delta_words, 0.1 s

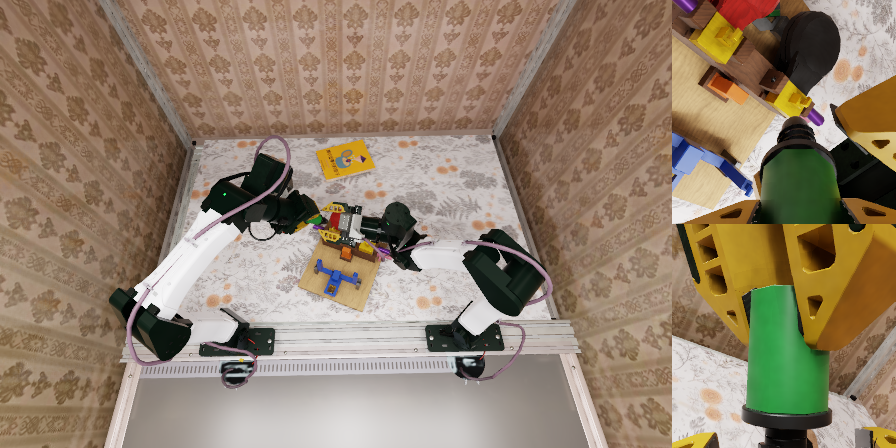R -47 721 416, -98 -5 19, 19 -53 83, 47. L -81 686 405, 53 80 30, 73 -60 31, 25. Camera 958, -2 87 49, 100 3 0

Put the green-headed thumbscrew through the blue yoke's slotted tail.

R right 16 down 6 near 2 tipnear 1 open 1 L left 11 up 1 away 1 tipaway 0 close 25
